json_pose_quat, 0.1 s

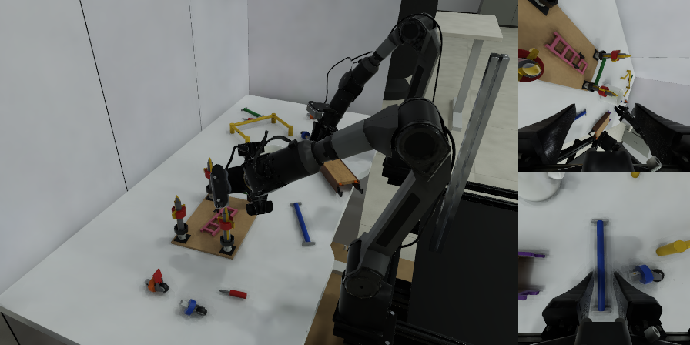R 261 -277 17, 36 32 -87, 65 -76 -1, 31. L 277 183 151, 41 -70 -59, 37 -46 81, 98. Camera -31 842 643, 34 -77 -55, -91 -41 0
{"right": {"position": [0.261, -0.277, 0.017], "rotation": [0.092, -0.908, -0.336, -0.233], "gripper": 0.031}, "left": {"position": [0.277, 0.183, 0.151], "rotation": [0.443, 0.849, 0.270, 0.103], "gripper": 0.098}}

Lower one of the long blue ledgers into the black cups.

{"right": {"position": [0.260, -0.274, 0.017], "rotation": [0.093, -0.906, -0.340, -0.233], "gripper": 0.021}, "left": {"rotation": [0.442, 0.849, 0.270, 0.104], "gripper": 0.099}}
